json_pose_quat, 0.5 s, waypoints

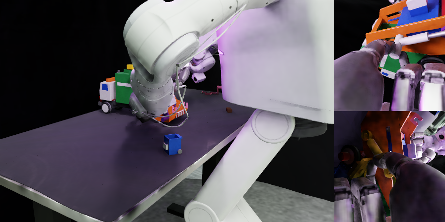R 428 -63 91, -22 66 -72, -97 -12 19, 0, tips -33 -92 190, -31 -96 190, -18 -75 99, 1 -78 91, 19 -87 80. L 423 79 113, 27 -95 14, 54 3 -84, 13, tips -40 85 193, -39 105 193, -17 75 101, 3 76 93, 21 82 84. Camera -227 922 338, 54 -80 -26, -83 -56 0
{"right": {"position": [0.428, -0.063, 0.091], "rotation": [0.175, -0.669, 0.641, 0.332], "gripper": 0.000, "thumb": [-0.033, -0.092, 0.190], "index": [-0.031, -0.096, 0.190], "middle": [-0.018, -0.075, 0.099], "ring": [0.001, -0.078, 0.091], "little": [0.019, -0.087, 0.080]}, "left": {"position": [0.423, 0.079, 0.113], "rotation": [0.303, 0.090, 0.649, -0.692], "gripper": 0.013, "thumb": [-0.040, 0.085, 0.193], "index": [-0.039, 0.105, 0.193], "middle": [-0.017, 0.075, 0.101], "ring": [0.003, 0.076, 0.093], "little": [0.021, 0.082, 0.084]}}

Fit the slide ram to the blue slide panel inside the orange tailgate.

{"right": {"position": [0.427, -0.047, 0.091], "rotation": [0.175, -0.667, 0.644, 0.332]}, "left": {"gripper": 0.000, "thumb": [-0.040, 0.084, 0.194], "index": [-0.039, 0.106, 0.194]}}
